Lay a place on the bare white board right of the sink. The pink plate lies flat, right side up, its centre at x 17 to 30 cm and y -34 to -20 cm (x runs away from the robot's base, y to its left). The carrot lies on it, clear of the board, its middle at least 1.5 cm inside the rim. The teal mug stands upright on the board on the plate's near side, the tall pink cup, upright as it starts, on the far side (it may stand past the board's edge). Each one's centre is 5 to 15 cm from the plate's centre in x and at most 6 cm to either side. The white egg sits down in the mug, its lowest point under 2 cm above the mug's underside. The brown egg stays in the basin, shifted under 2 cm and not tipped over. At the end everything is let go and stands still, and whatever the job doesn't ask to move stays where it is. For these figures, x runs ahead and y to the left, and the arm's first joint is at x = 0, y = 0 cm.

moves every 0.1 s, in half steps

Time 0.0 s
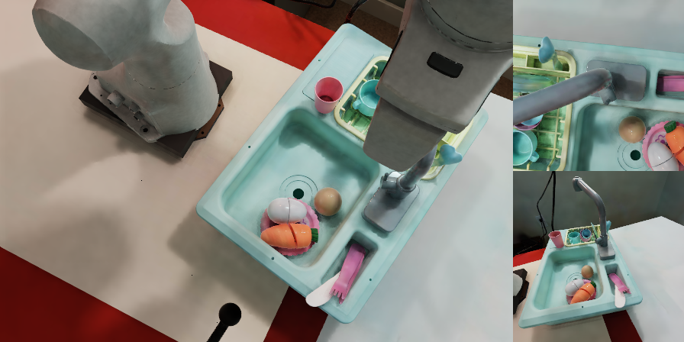C573 R538609300502600502449503414079e433542359

R496512507501502501481
R492522514503504503481
R484546532506510508500
R477568547510514512509
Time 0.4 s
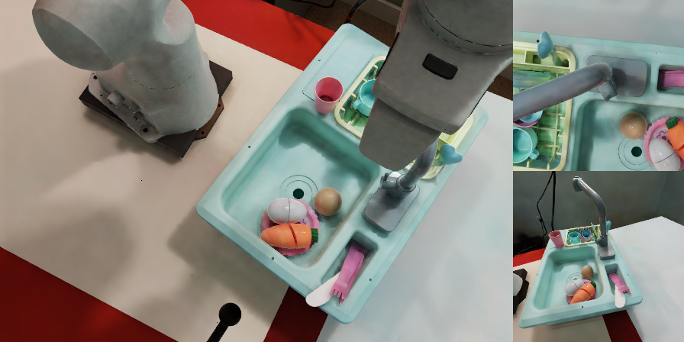C573 R537611301500600503447503415058e434542359

R475578556512518514500
R472582562513520515500
R472584565515520517500
R472586565515522517500
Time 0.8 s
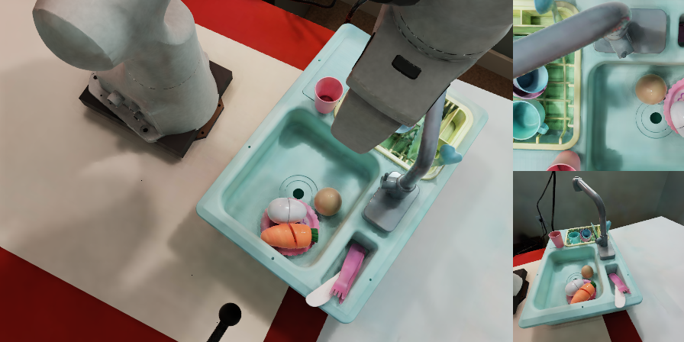C573 R533622309493599510441504420058e434542359

R478570553512518514500
R479572552512518514500
R479574554512520514500
R479582560513522515500
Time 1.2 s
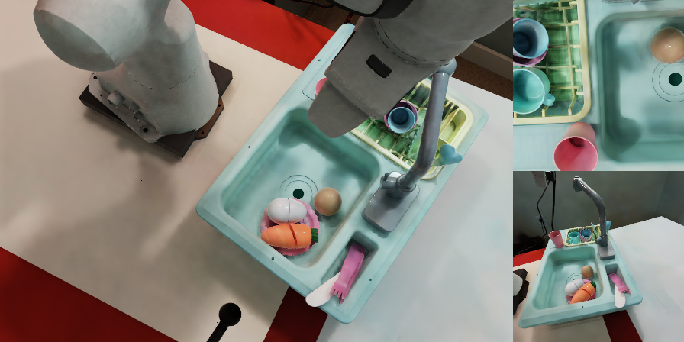C573 R530630315488598516435504424058e434541359

R483572550510518512500
R484570546509516511500
R487562540509514511500
R488558539507514510500
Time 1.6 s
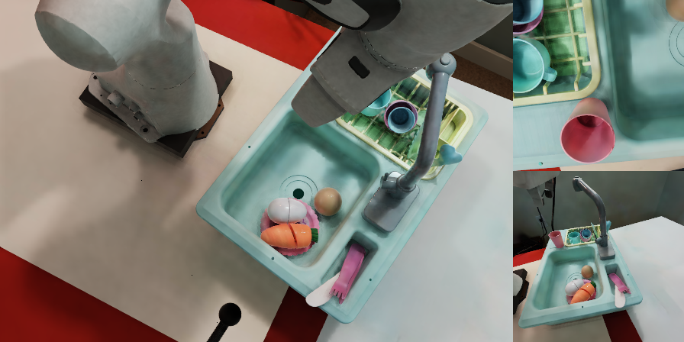C573 R527640322483596523429504430058e437540357

R490552534507514510500
R491544530506512508500
R492538526504510507500
R495530520503508506500
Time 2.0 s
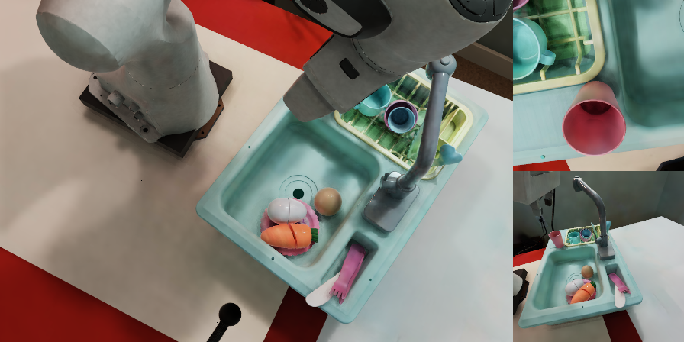C573 R525645326480594526426503433058e439539356

R498526517502508504500
R498526517502508504500
R498528517502506504500
R496530519503506506500
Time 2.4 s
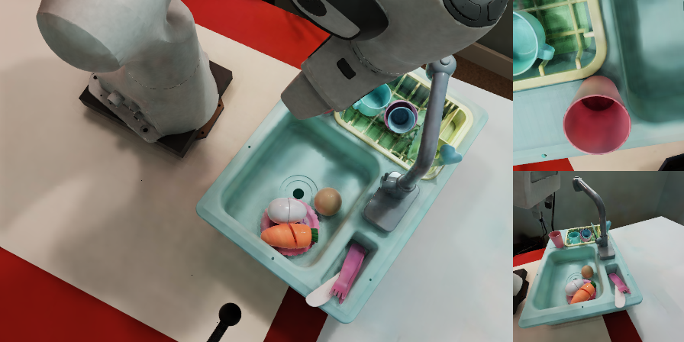C573 R525647327479594527425503434058e440539355

R495528517503506506500
R498524514503506503500
R499518510
R499516510
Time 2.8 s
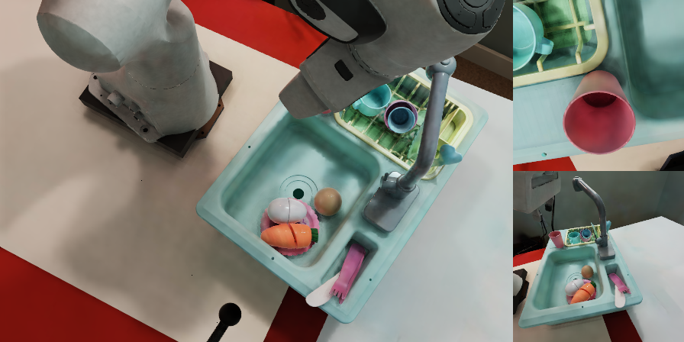C573 R524649328479593529424503435058e441538355

R500514508
R500512508
R499512507
R499508504
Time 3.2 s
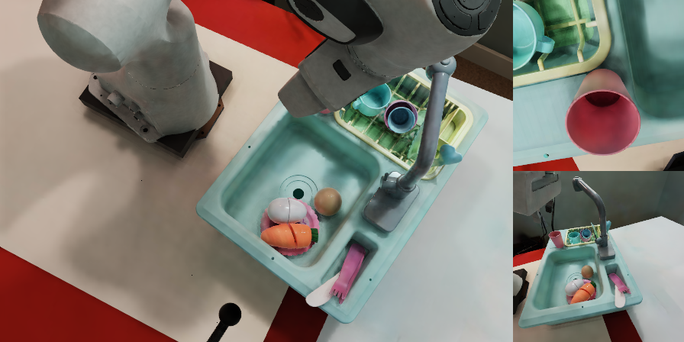C573 R524650329479593529423503436058e442538354

R499504501
hold
hold
hold
R500512500
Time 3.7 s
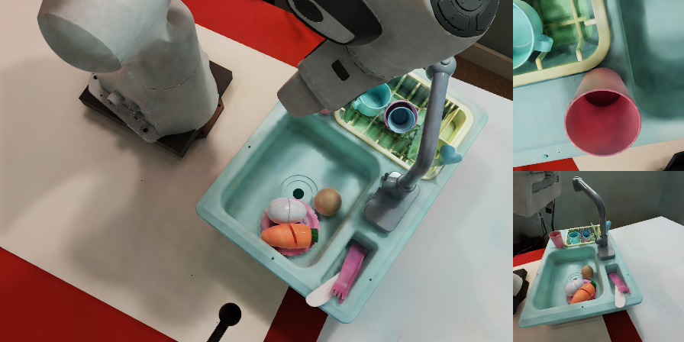C573 R524650329479593529423503436058e442537354

R499526501
R500548500
R501560496
R503562494
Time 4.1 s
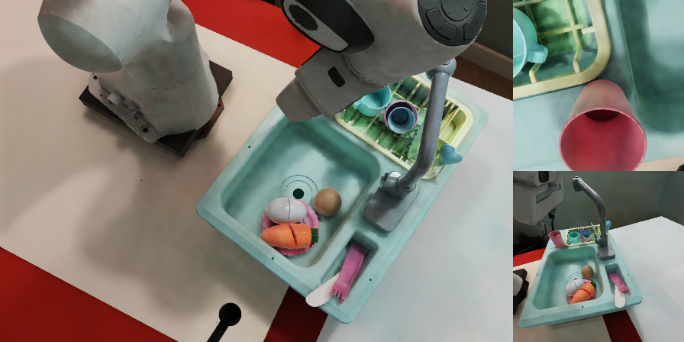C573 R524656329480594528422502437058e446536352

R504546496
R506540497
R506534497503494500500
R506528497503494500500
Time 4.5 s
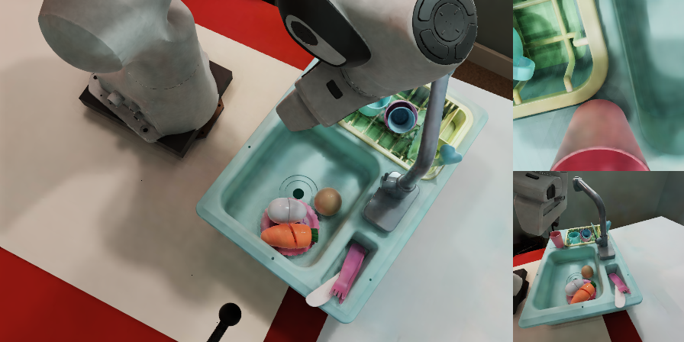C573 R525662328479594528421501438058e453534349

R504526498503494500500
R504524498503494500500
R504522498504494498500
R501516499504494498500
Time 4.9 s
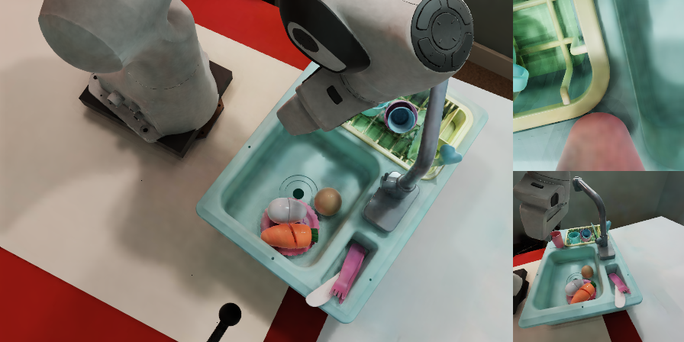C573 R525665328479594528421501438058e458534347

R501514499504494498500
R501514499503494497500
R501510499503494497500
R501510499503494497500
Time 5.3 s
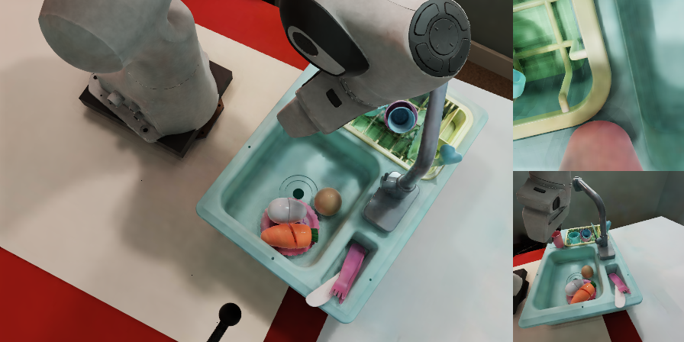C573 R525667328479594528421501438058e460533346

R501508499504494498500
R501508499504494498500
R501506499503494497500
R501504499503494497500
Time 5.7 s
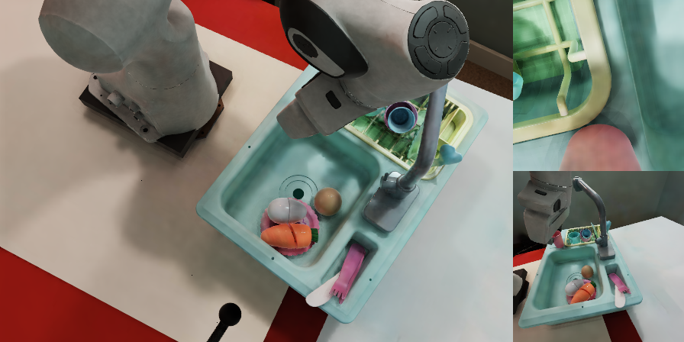C573 R525668328478593528422501438058e461533345

R501502499503494497500
R501500499503494497500
hold
hold
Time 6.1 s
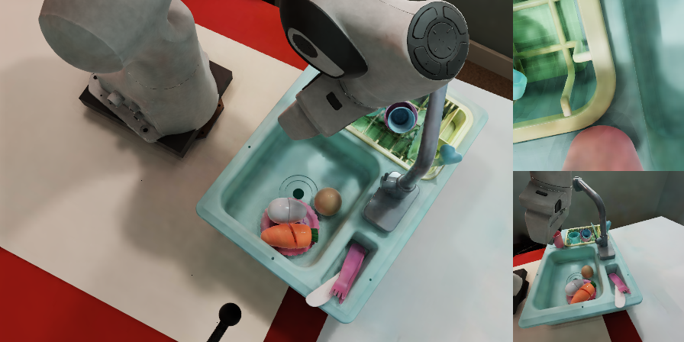C573 R525668328479593529423502436058e461533345

hold
hold
R499500499501500501495
R499500499501502501495
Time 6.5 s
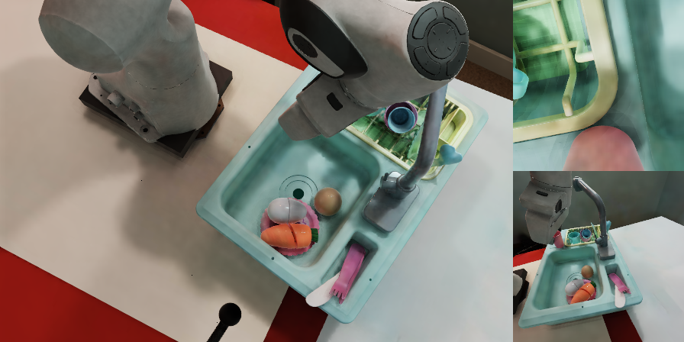C573 R525668328479593529423502436052e461533345

R500500497501502501495
R500500497500502500495
R501498499500500500495
R501498499500500500495
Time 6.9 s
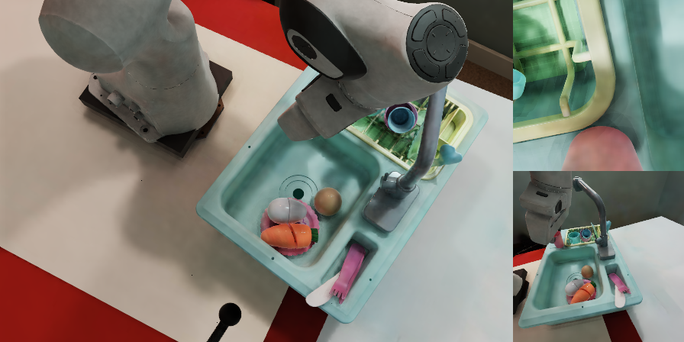C573 R525668328479593529423502436041e462533345

R501498499500500500495
R501498499500500500495
R501498499500500500495
R501498499500500500508
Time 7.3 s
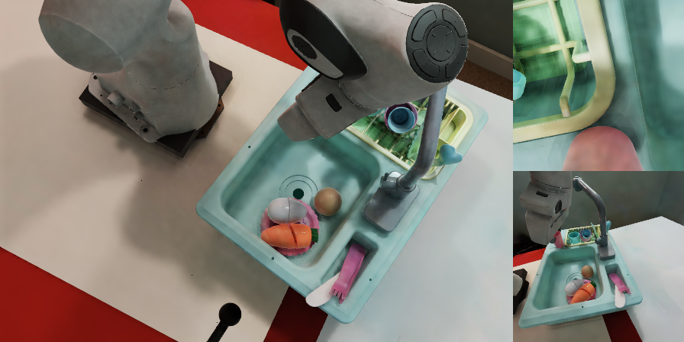C573 R525668328479593529423502436041e462533345

hold
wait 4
R497488500
R497476500
R476464488503494506500
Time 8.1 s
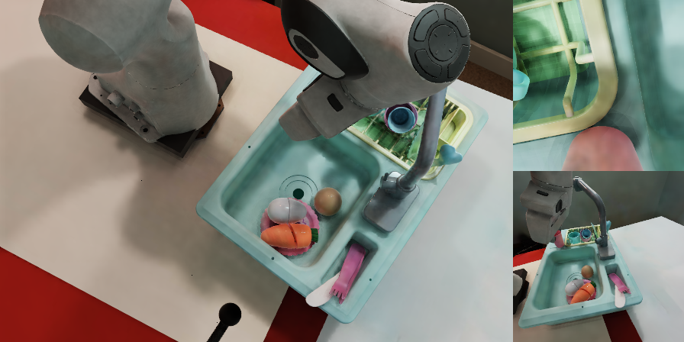C573 R525667328478593530423503436041e461533345

R453452475506490508500
R429456458507484510500
R415464450509480511500
R406472448509478511500
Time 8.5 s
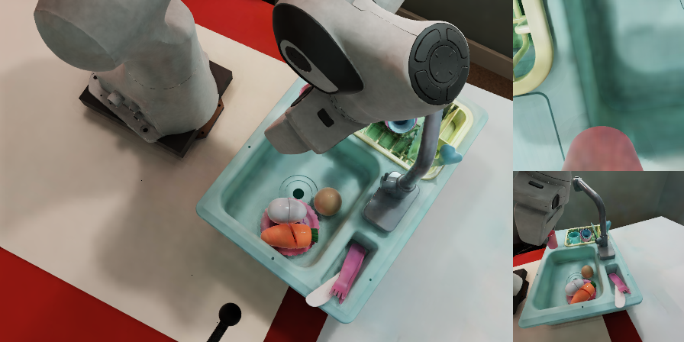C573 R517662323471590533428502431041e456534348

R422482463507484510500
R421490464507482510500
R417496463507480510500
R408498458509478511500
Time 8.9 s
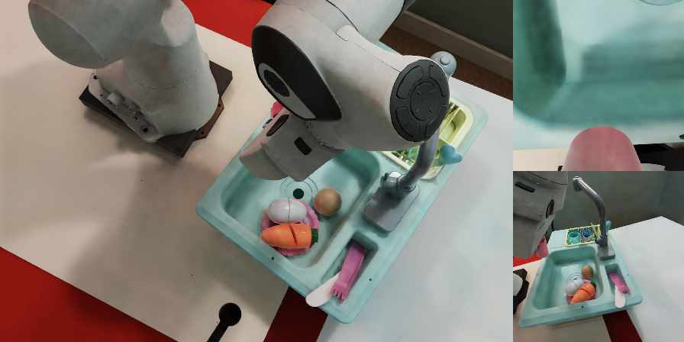C573 R507661316464587534434502425041e454534349

R423500466506482508500
R423504466506482508500
R420508463507480510500
R411510457509478511500
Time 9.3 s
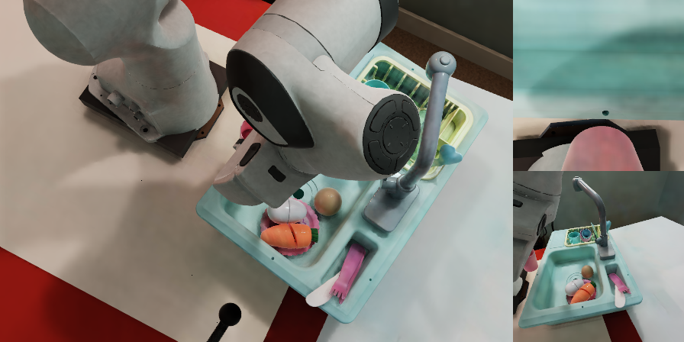C573 R496662310457584534441503419041e454534349

R427510467507482510500
R427516464507482510500
R424522461507480510500
R417528454509478511500
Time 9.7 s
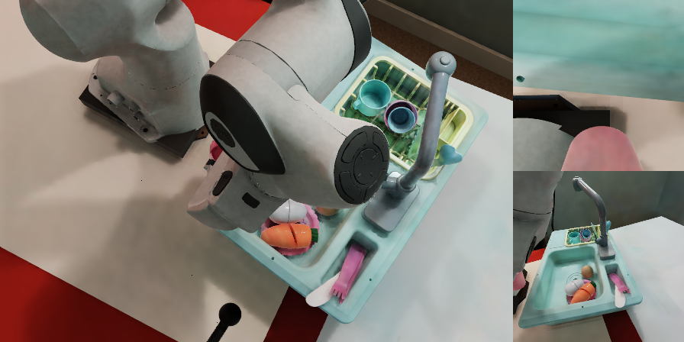C573 R486663303451581533448504415041e456534347

R434524465506484508500
R438532461504484507500
R441536452504480504500
R435542444504478504500
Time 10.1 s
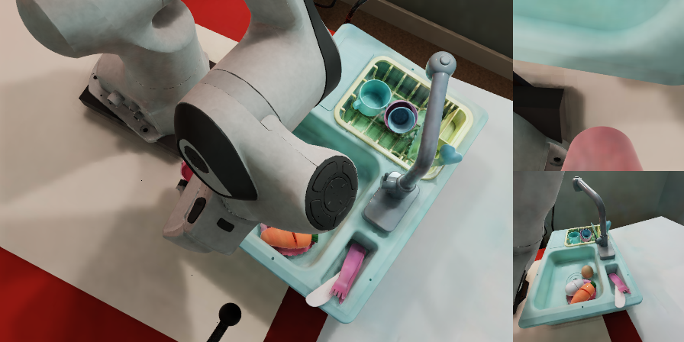C573 R476667297446578532455505411041e459533343

R446536452504482504500
R449540449504482504500
R450544442504480501500
R447550434504478501500
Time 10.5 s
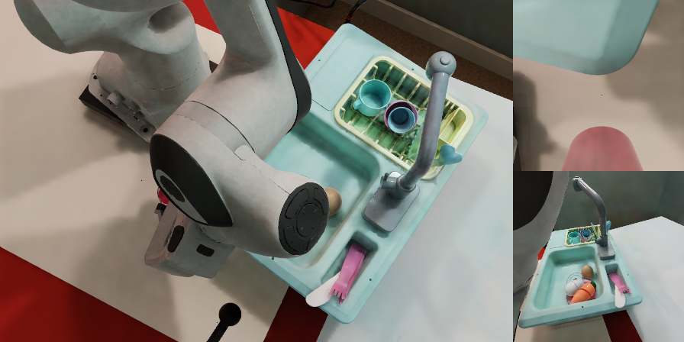C573 R468671290442577528463507407041e464533335

R456544445503484500500
R461548439503484500500
R467550430503482497500
R465556420501478496500
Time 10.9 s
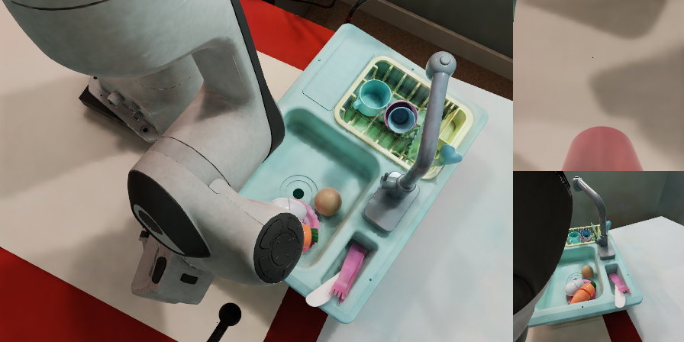C573 R462676283441577526469508405041e468534326

R472548433501482496500
R484548430500484494500
R496550422498482490500
R506552409497480489500
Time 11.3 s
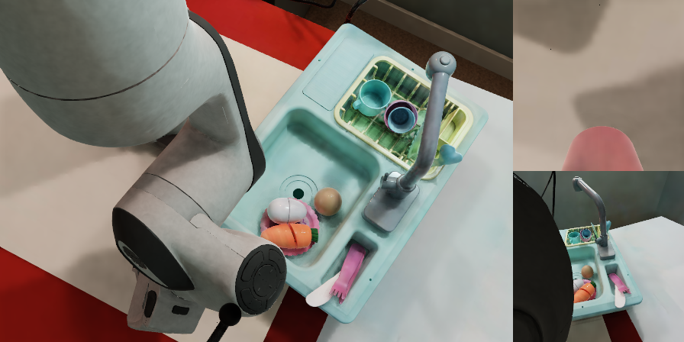C573 R459683272442579521477510403041e473538314

R505542428498484490500
R519540427497486489500
R534536425494486486500
R547532424492486485500
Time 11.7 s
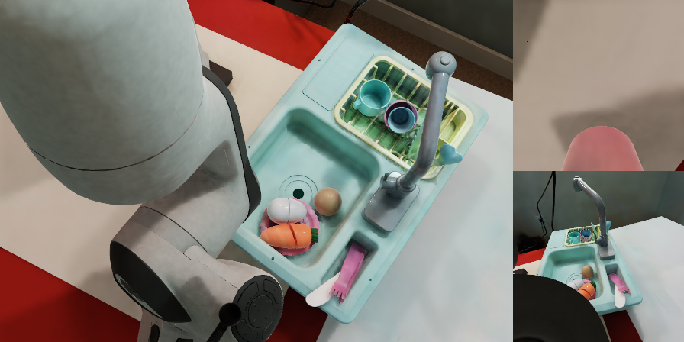C573 R460687261446582516484509402041e476541306

R561528423492488482500
R576524426494490480500
R563520444495494485500
R566516450495496485500
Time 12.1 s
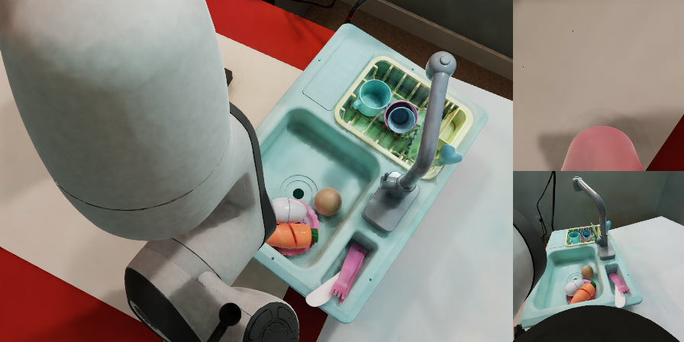C573 R468689252451587511489507401041e479544302

R571516451495496485500
R580514449494496483500
R583514449494496483500
R567512461494496486500
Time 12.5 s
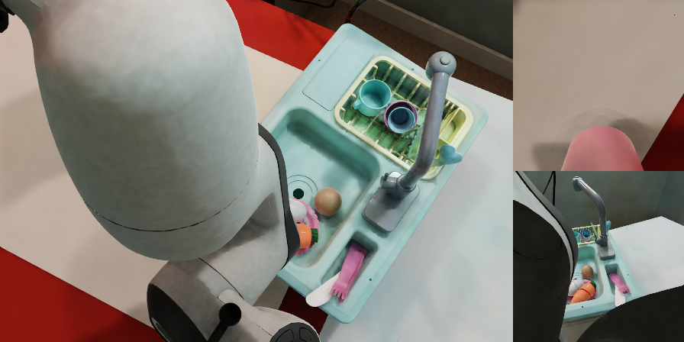C573 R477690245457590508490505401041e482546300

R558514467495496487500
R553514473497498489500
R550514476497498489500
R545512479495498490500
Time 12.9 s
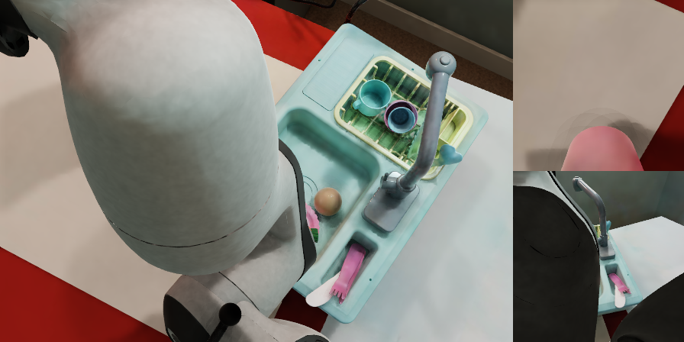C573 R483691241460591507491504400041e483547298

R541512483497498492500
R535514486497498492500
R535514489497500492500
R532514489498500493500
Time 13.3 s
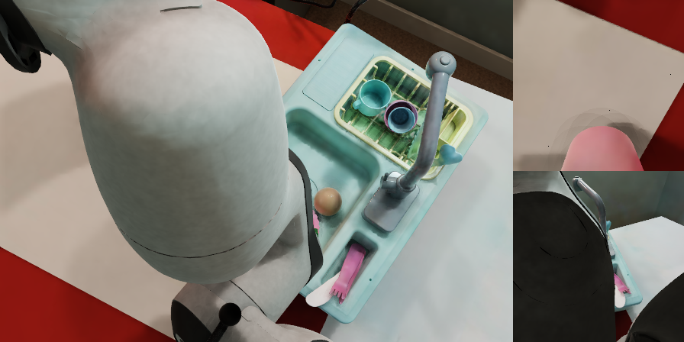C573 R485692239462592506492503400041e484548297

R528516493498500493500
R525520494497498494500
R521518495
R520516497
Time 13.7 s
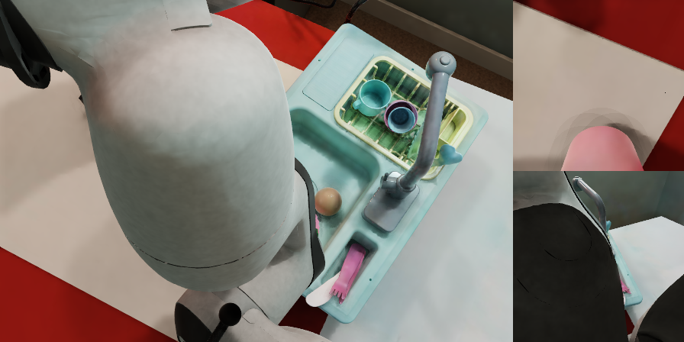C573 R487694239463593505492503400041e485549295

R518512498
R518508498
R517506497
R517504497
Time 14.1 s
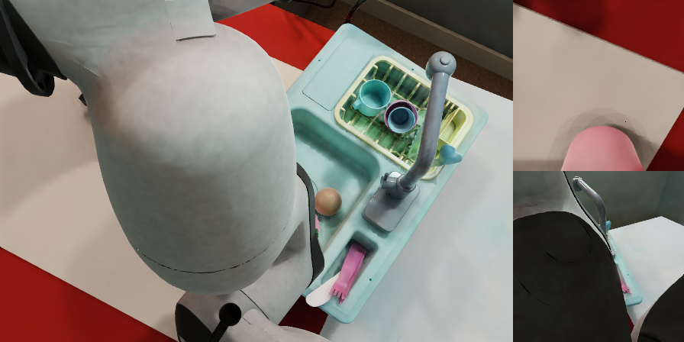C573 R487695239463593506492503400041e486550295

R517504497
R516504498500500497534
R511504500499500499534
R507502501500502500524
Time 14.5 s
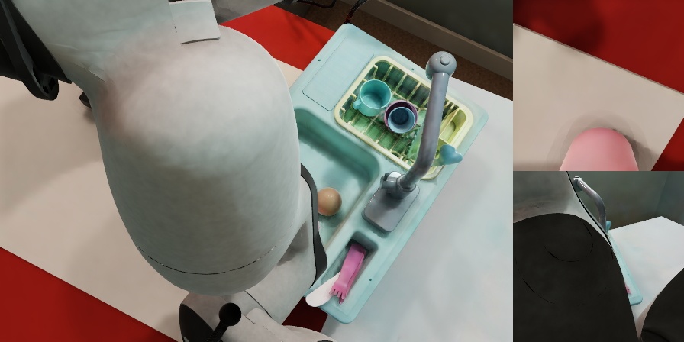C573 R489696238464593505493502400073e486550294

hold
hold
hold
hold
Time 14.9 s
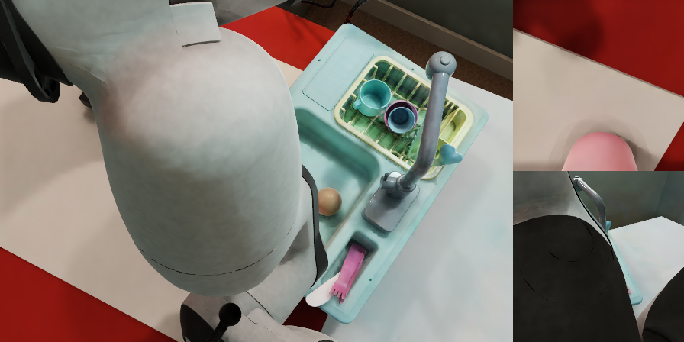C573 R489696238464593505492502400075e486550294

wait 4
R489494500
R476490502
R455482513503498503500
R437472523503498506500
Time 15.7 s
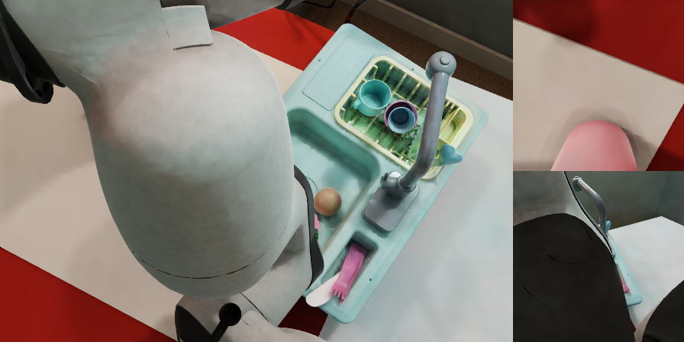C573 R487696238464593506490502400075e485550294

R425464548509494511500
R424456569512490517500
R433454577513488518500
R443450587515488519495
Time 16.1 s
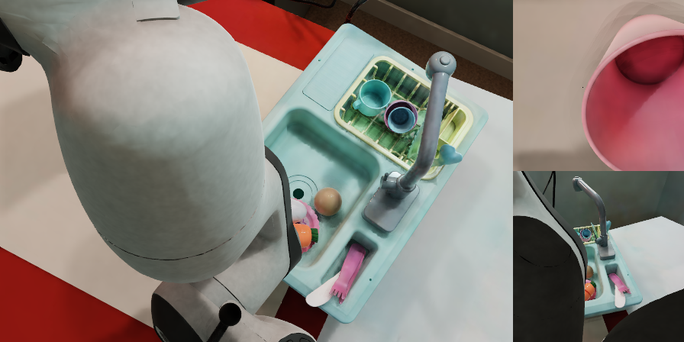C573 R476693245456589510491507401073e482547297

R451448594513488521495
R455446600513488521500
R468442604511490521500
R478440608508494518500
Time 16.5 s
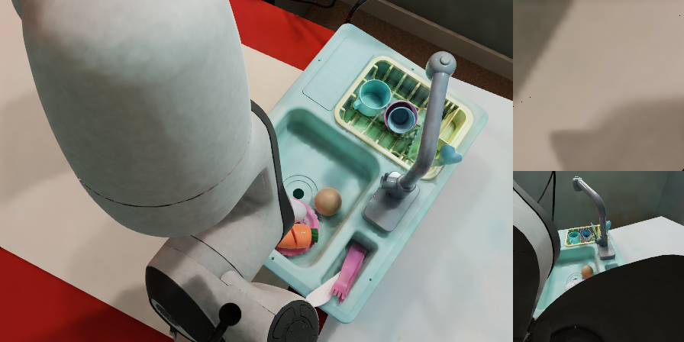C573 R470689257447583516493514401067e480543304

R485438607505494518500
R500436605502496516500
R510436603499498513500
R522436603497500509500
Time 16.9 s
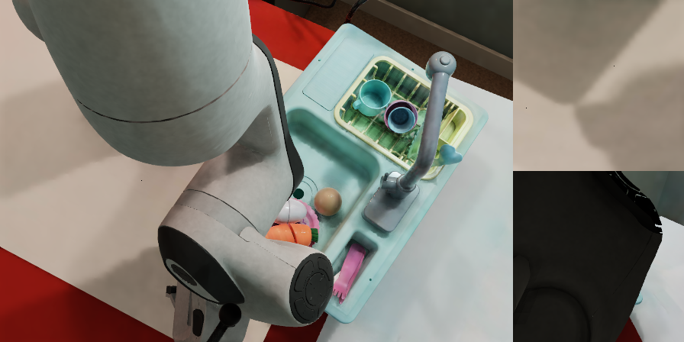C573 R470682270440578518492516402067e477538314

R518448580
R527450580494502500500
R535450580493504499500
R544448588492504500500
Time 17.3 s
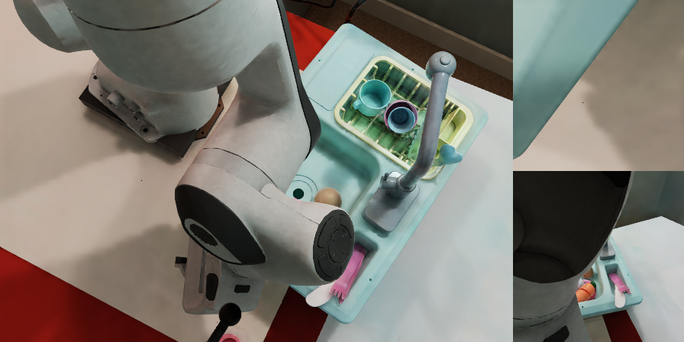C573 R474676279439577518489514402067e473535324

R533456573493502499500
R539458572491502497500
R543460574490506493500
R553460580488508492500
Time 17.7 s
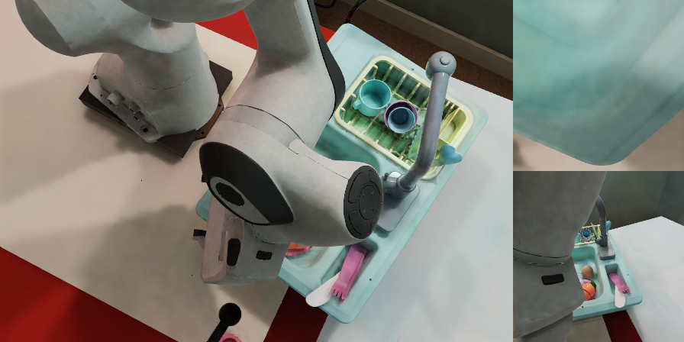C573 R482671288440578517487511401067e469533333

R542468567490504493500
R545468567488504492500
R549470568487506490500
R557470573486508489500
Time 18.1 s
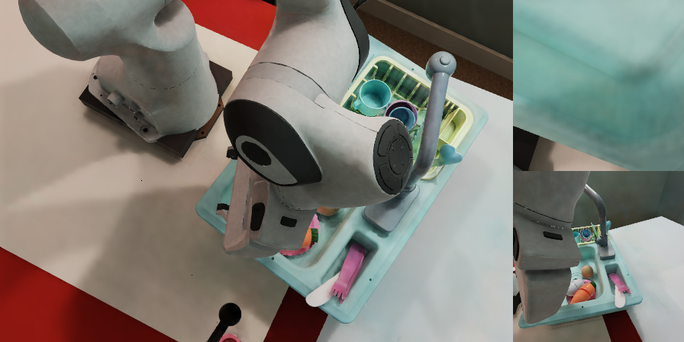C573 R490668295443581515483506402067e465533340

R542476561488504492500
R544476561486506489500
R547478564485508486500
R559478569483510484500
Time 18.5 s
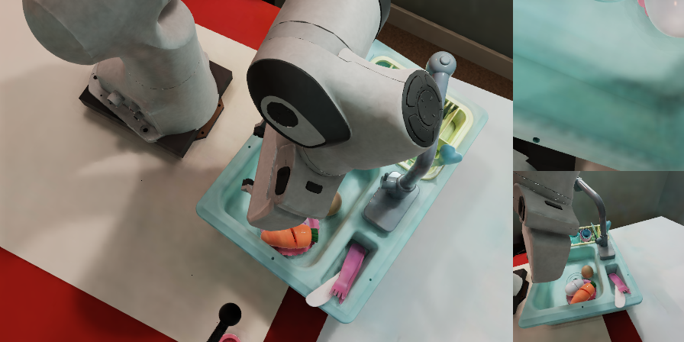C573 R499665303448584511479500402067e461533346

R544482558485506486500
R547484558484506485500
R549486559484508482500
R560486565481508477500
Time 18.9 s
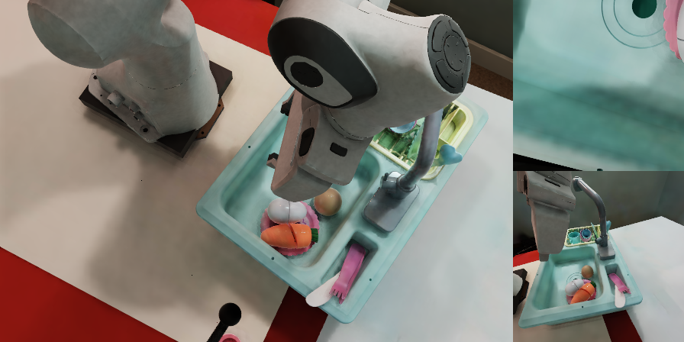C573 R509662310453588507474494404067e457534349

R545490551485506481500
R548490554482506478500
R553492555482508475500
R560492559479510472500
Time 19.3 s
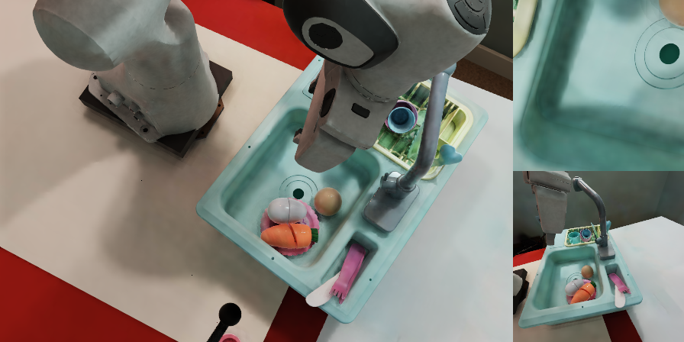C573 R518660317462592501469489405067e454535351

R564490563476510470500
R566490564476510470500
R560490559478510471500
R554492551479508472500
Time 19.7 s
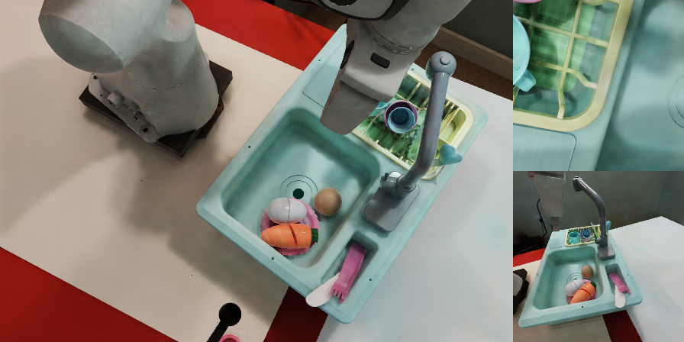C573 R528659325473596493464483408067e452535353

R545492542484508476500
R538494536487506479500
R532494530490506482500
R526494525492504485500
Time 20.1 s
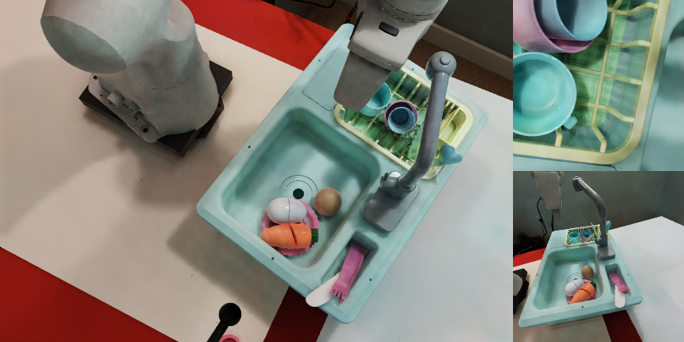C573 R535658330482597485458479412067e451535355

R522496521493504487500
R518498519494502489500
R516500518495502490500
R516502518495502490500
